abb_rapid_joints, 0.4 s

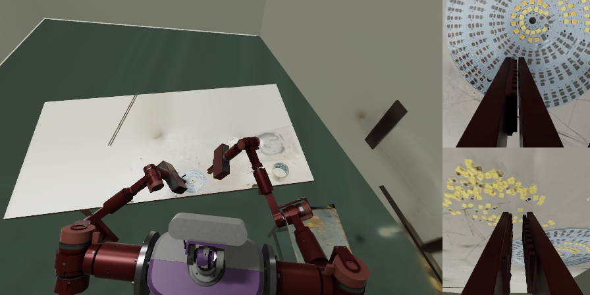R joints 149 -97 -118 -53 49 95 118, 528 61 19, -4 50 -86, -100 -10 -1, 7. L joints 58 71 -44 -111 -37 91 -6, 450 189 18, 28 -34 -90, -77 -64 0, 0. Camera -92 -26 1171, 56 3 -83, 10 -99 3
T_ROB_R: MoveAbsJ [148.6,-97.2,-117.9,-53.2,48.6,95.3,118.2], vmax, fine, tool0;
T_ROB_R: g_MoveTo 6.5;
T_ROB_L: MoveAbsJ [57.6,70.9,-44.0,-110.9,-37.1,90.7,-6.4], vmax, fine, tool0;
T_ROB_L: g_MoveTo 0.0;

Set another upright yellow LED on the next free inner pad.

T_ROB_R: MoveAbsJ [147.9,-96.8,-117.8,-54.2,48.7,95.3,118.3], vmax, fine, tool0;
T_ROB_R: g_MoveTo 5.5;
